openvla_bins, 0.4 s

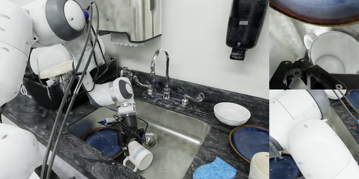R 1 280 791, 19 94 -28, 72 6 69, 81. Camera 500, -4 -89 -45

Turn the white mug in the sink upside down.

128 131 129 128 129 128 120
